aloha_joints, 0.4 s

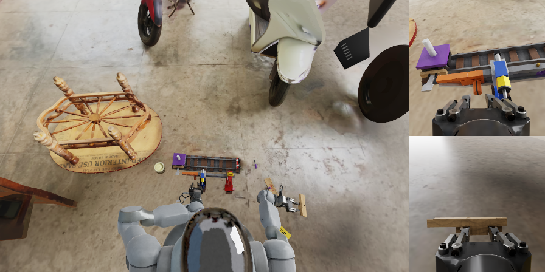R joints -52 74 26 47 55 28 68, 283 -609 54, -12 -86 -49, -99 12 3, 34. L joints 31 -60 61 -88 -71 -3 -64, 439 93 114, 72 7 -69, -6 -99 -16, 26. Camera 46 17 1541, 47 1 -88, 0 -100 -1
[0.532, -1.045, 1.068, -1.534, -1.243, -0.050, -1.118, 0.27, -0.914, 1.297, 0.460, 0.818, 0.963, 0.487, 1.189, 0.35]

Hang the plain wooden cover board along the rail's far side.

[0.532, -1.045, 1.068, -1.534, -1.243, -0.050, -1.118, 0.26, -0.932, 1.299, 0.419, 0.959, 0.957, 0.372, 1.217, 0.00]
